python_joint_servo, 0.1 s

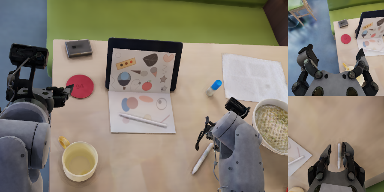R joints -89 -101 93 -111 -111 39 81, 352 -281 40, 28 -28 -92, -71 -70 0, 33. L joints 88 -85 -92 -126 79 -6 -63, 462 238 222, 81 -12 -58, -14 -99 0, 121. Camera 101 190 840, 44 -27 -85, -15 -96 23
right.servo_j([-1.545, -1.765, 1.627, -1.929, -1.937, 0.673, 1.413])
right.gripper.move(0.033)
left.servo_j([1.544, -1.475, -1.608, -2.192, 1.377, -0.099, -1.101])
left.gripper.move(0.121)

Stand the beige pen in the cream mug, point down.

right.servo_j([-1.561, -1.763, 1.622, -1.939, -1.938, 0.681, 1.415])
right.gripper.move(0.032)
